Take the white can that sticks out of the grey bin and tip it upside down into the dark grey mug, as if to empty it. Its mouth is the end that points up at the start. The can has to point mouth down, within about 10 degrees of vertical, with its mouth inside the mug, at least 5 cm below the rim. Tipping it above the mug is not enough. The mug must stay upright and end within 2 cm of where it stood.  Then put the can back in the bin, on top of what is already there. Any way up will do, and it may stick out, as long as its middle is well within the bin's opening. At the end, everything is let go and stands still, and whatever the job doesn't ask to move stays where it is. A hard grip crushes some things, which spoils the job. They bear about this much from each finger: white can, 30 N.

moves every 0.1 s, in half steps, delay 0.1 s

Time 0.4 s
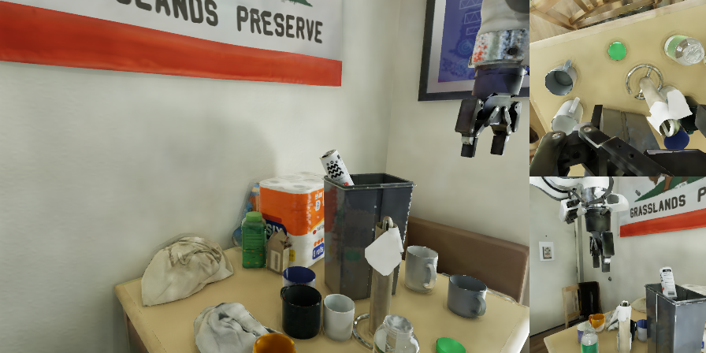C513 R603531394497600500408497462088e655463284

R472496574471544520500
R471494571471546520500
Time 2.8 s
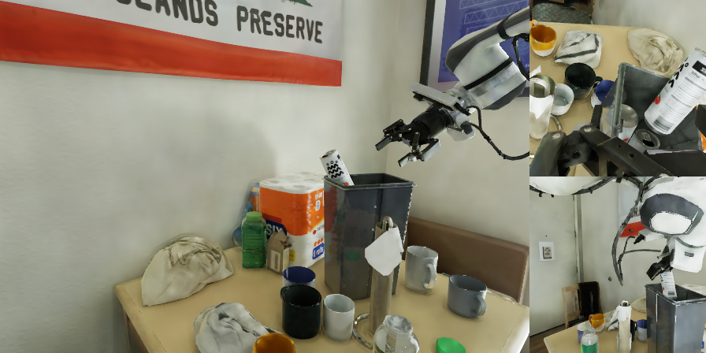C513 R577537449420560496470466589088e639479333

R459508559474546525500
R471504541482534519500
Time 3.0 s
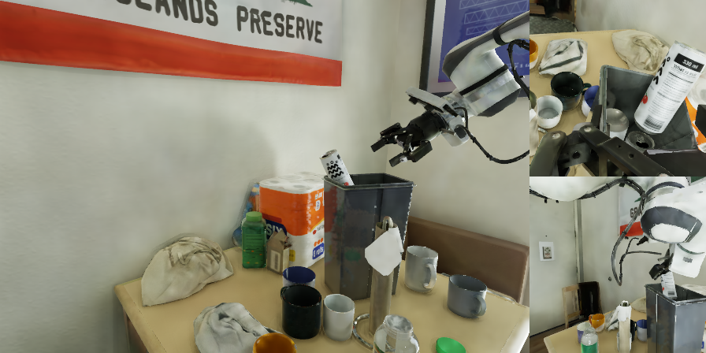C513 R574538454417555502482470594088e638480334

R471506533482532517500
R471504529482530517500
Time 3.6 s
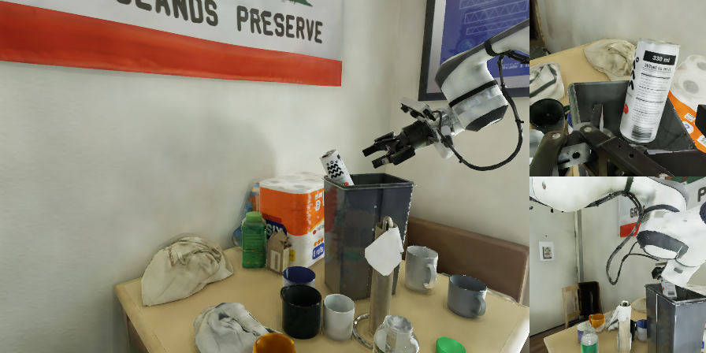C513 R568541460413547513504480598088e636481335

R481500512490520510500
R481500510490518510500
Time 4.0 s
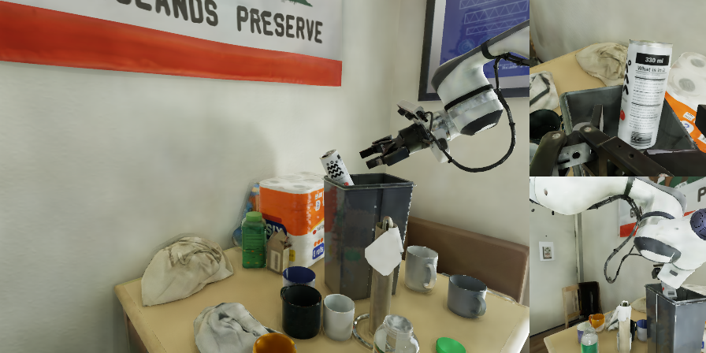C513 R565542462412544518512484598088e635481335

R486500509492514509500
R491498506495510505500
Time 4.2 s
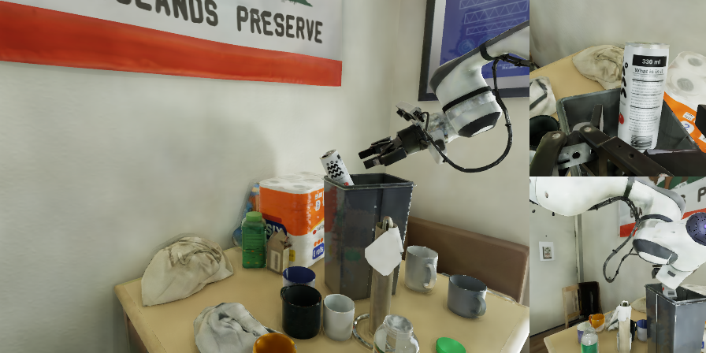C513 R564542463412543520516486598088e635481335

R495496503495508503500
R497494504497508504500
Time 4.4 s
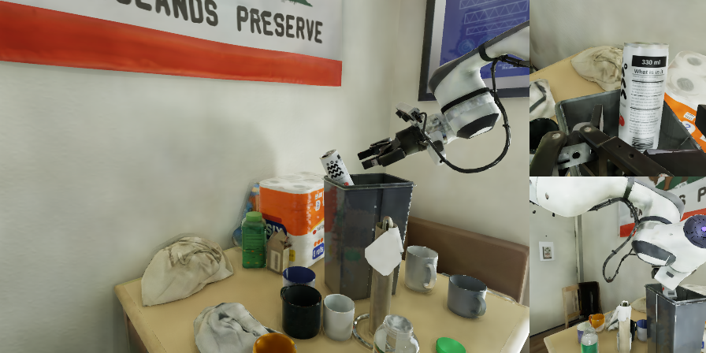C513 R564542463412543521517487598088e635481335

R497494504497506504500
R496494501497506504500
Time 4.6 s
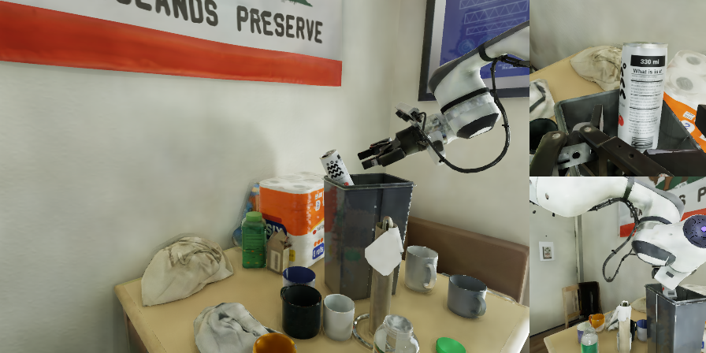C513 R564542463412543521518487598088e635481335

R496494499
R498496500
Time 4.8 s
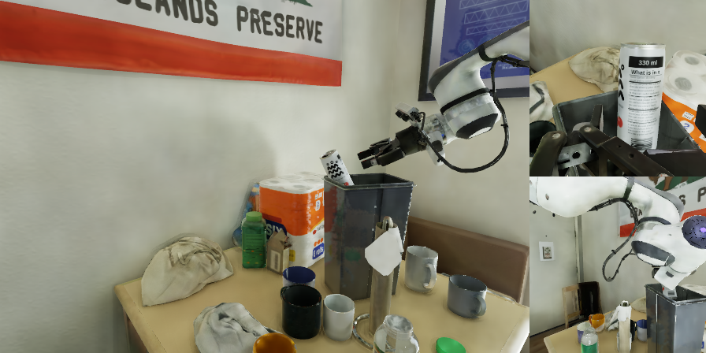C513 R563542464412542522519488597088e635481335

R498496498
R501496496
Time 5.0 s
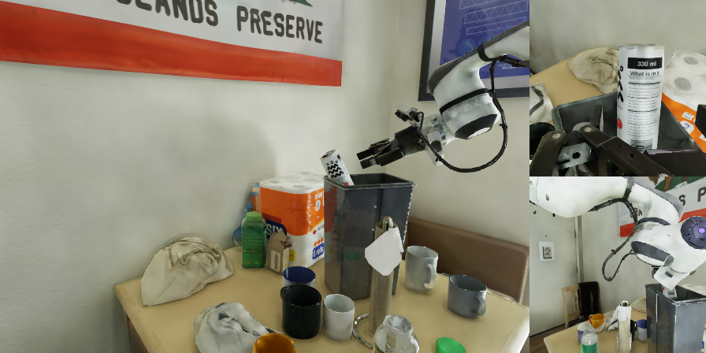C513 R563542464412542523520489597088e634481335

R503496496
R503496496
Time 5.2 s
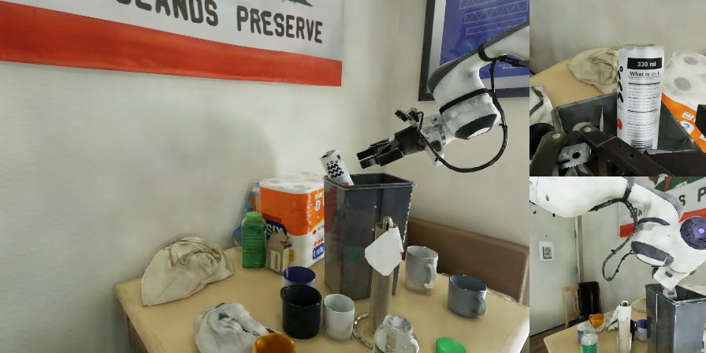C513 R563542464412542523520489597088e634481335

R501496496
hold
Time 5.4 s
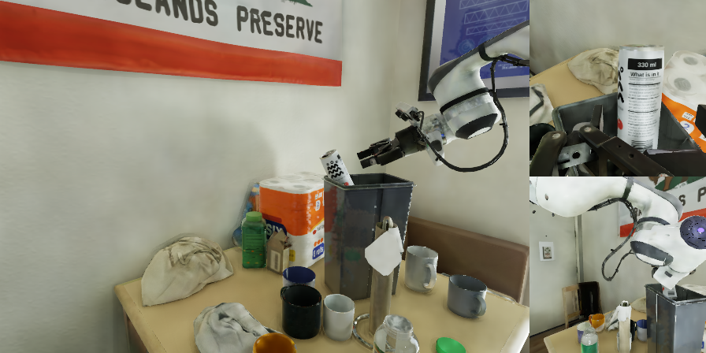C513 R563542463412542523520489597088e635481334

hold
hold
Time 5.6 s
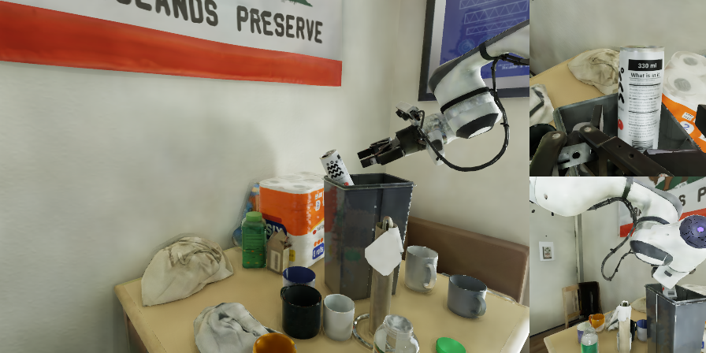C513 R563542463412542523520489597088e635481334

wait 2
R482520508
R468536516500496500500
R468536516
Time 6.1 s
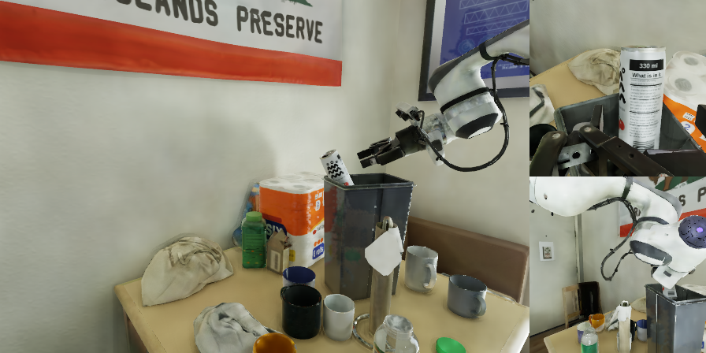C513 R563542463412542523520489597088e635481334

R462542523
R463538531
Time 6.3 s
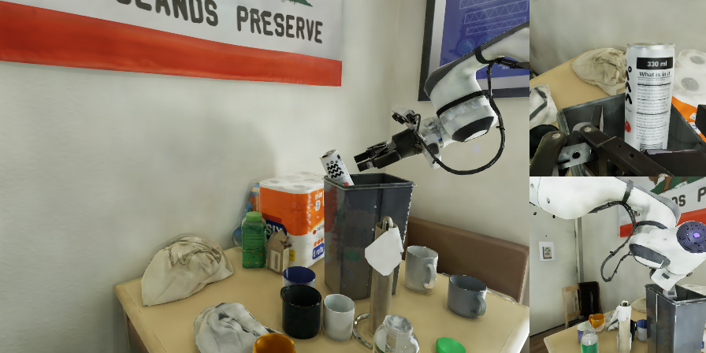C513 R560545462412542522519491598088e634482335

R466530534
R466526534506498501500
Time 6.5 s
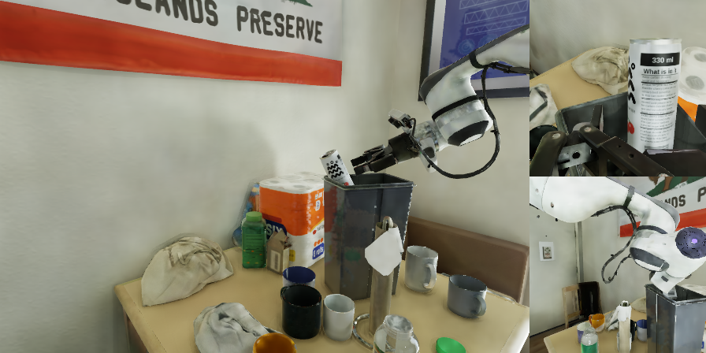C513 R558547462412542521519491598088e633483336

R469522532506498501500
R471518531506498501500
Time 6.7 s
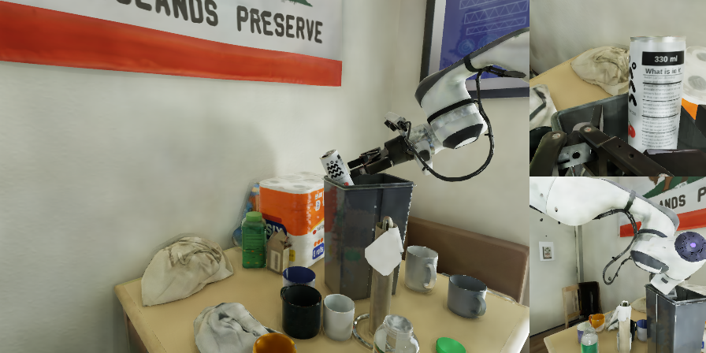C513 R556549463412542521520492598088e632484337

R477514530506498501500
R480514528506498499500
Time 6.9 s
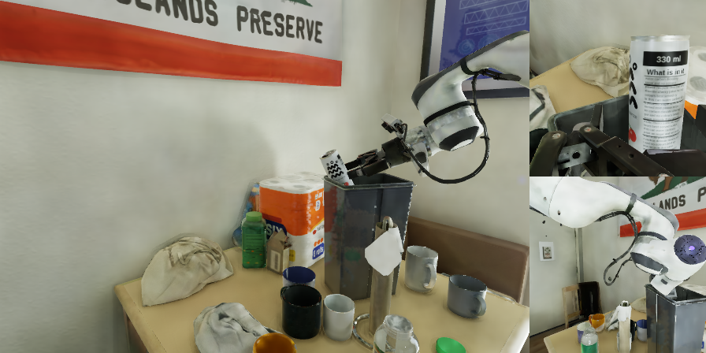C513 R554550464412542521520492598088e631485338

R480514528506498499500
R478514526506498499500
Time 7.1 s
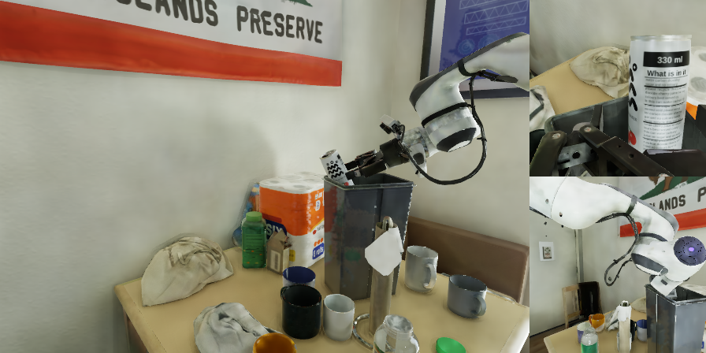C513 R553551464412542521520491598088e631485338

R478514526506498501500
R481514525506498501500
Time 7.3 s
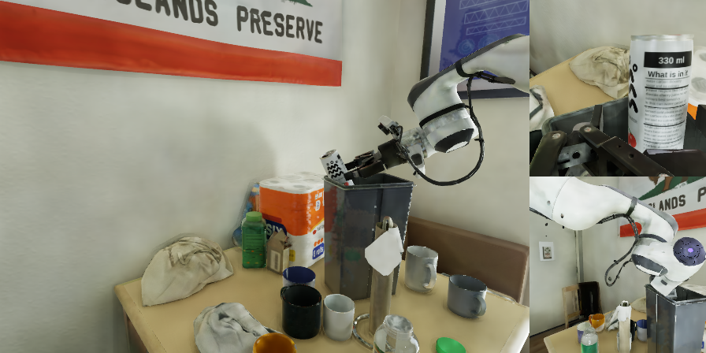C513 R552551464412542522520491598088e630486339

R486512526506498501500
R491508525506498499500
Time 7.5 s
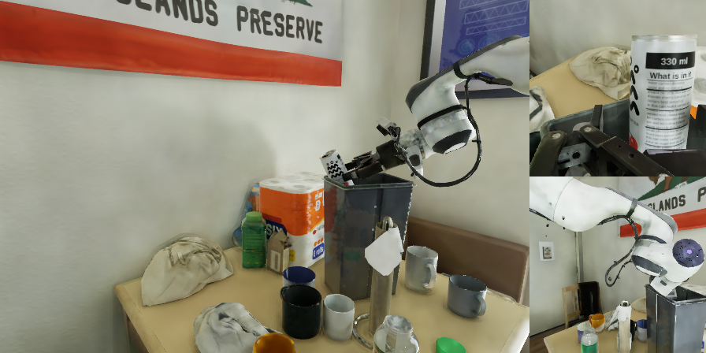C513 R551552465412542522520491598088e630486339

R493506523506498499500
R493504523506498499500
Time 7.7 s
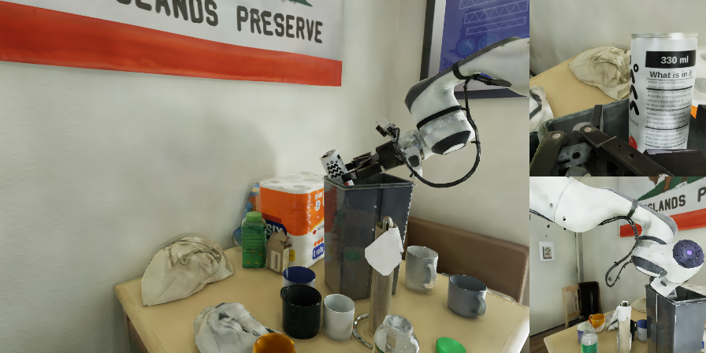C513 R551552465412542522520491598088e630487340

R493506521
R494506519
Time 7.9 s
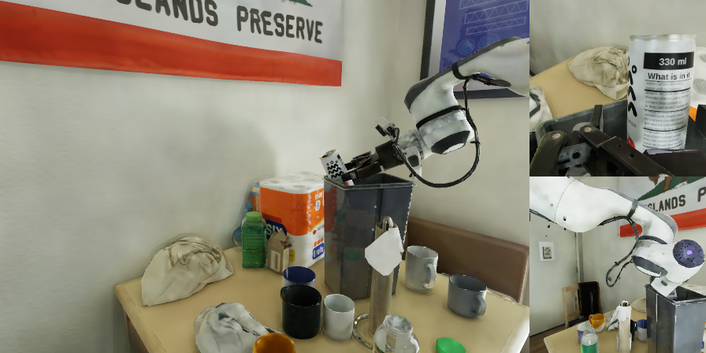C513 R551552465412542522520490598088e629487340

R495506513
R498504510
